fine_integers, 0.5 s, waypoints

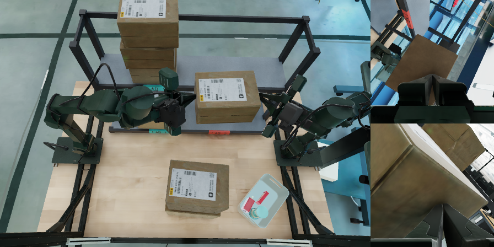R 21 -181 483, 55 83 -5, 62 -37 70, 0. L 14 11 481, 47 -85 -22, 50 5 86, 0. Camera -331 45 1028, 43 -2 -90, 0 -100 3
2108,-18065,48305,-13885,-16741,-20589,0,1394,1119,48084,15791,8573,164,0

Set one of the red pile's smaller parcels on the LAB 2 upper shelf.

4582,-18743,46804,-14222,-17078,-20594,0,3913,-185,46571,15939,8799,503,0
